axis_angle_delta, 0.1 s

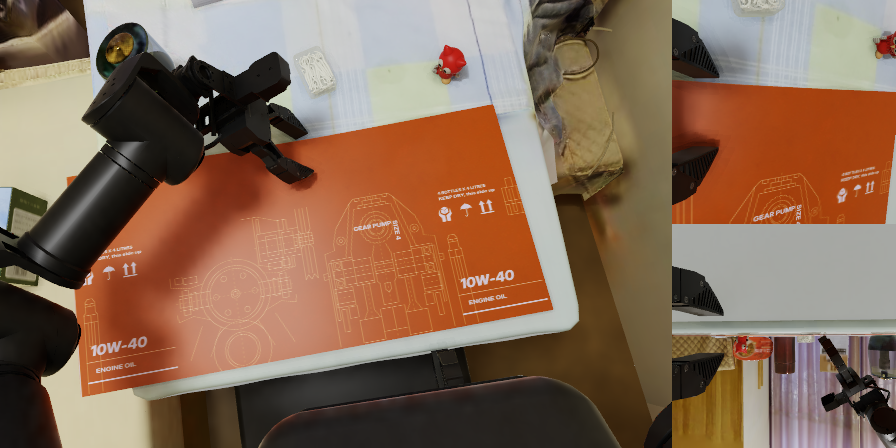R 88 -141 2, 100 0 0, 0 0 100, 39. L 457 32 16, -11 -53 -84, -99 -1 13, 70. Camera 170 20 774, 20 -3 -98, -16 -99 0

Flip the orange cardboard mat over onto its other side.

right position: 0.0 0.0 0.0; rotation: -0.24 0.43 0.87 0.1; gripper: 3.9
left position: -3.1 -0.1 0.1; rotation: -0.10 0.97 -0.24 0.6; gripper: 7.0
